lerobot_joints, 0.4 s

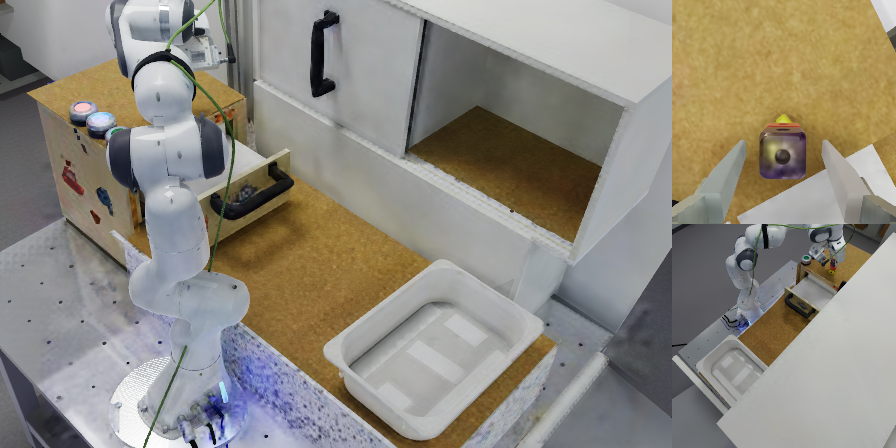R joints 30 -6 21 -98 4 106 37, 468 -347 324, 22 -13 -97, -50 -87 0, 66. Camera -920 620 1294, 49 -58 -65, -73 -68 5
{"j1.pos": 30.1, "j2.pos": -5.5, "j3.pos": 21.1, "j4.pos": -97.7, "j5.pos": 4.4, "j6.pos": 106.1, "j7.pos": 36.5, "grip.pos": 83}

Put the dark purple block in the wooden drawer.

{"j1.pos": 30.1, "j2.pos": -5.5, "j3.pos": 21.1, "j4.pos": -97.7, "j5.pos": 4.3, "j6.pos": 106.1, "j7.pos": 36.5, "grip.pos": 47}
